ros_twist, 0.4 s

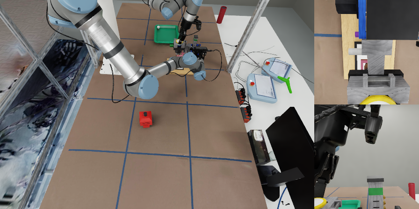R 641 -41 265, -2 100 1, 100 2 0, 47. L 521 10 266, -23 -4 -97, 2 -100 4, 55. Camera 410 -1103 1005, -3 57 -82, 100 6 1

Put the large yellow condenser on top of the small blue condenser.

right_twist: {linear: {x: 0.000, y: 0.000, z: 0.000}, angular: {x: 0.00, y: 0.00, z: 0.00}}
right_gripper: {position: 0.048}
left_twist: {linear: {x: 0.000, y: 0.000, z: -0.005}, angular: {x: 0.00, y: 0.00, z: 0.00}}
left_gripper: {position: 0.016}
